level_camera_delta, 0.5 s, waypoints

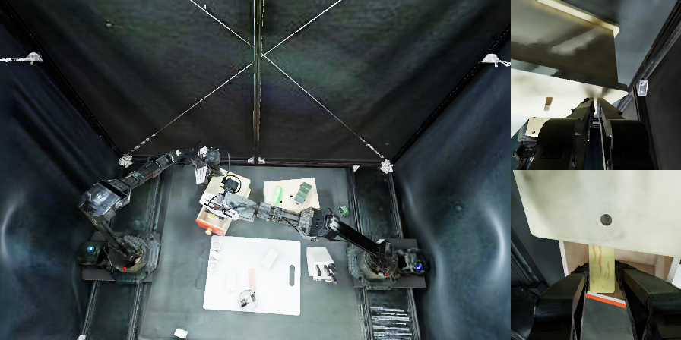R -159 1155 373, -33 93 14, 86 36 -36, 25. L -139 1136 532, 68 73 1, -1 0 100, 0. Camera 1256, 1 90 44, 100 -1 0

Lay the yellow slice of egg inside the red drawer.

R496537509502502497487 L499510495499501502500
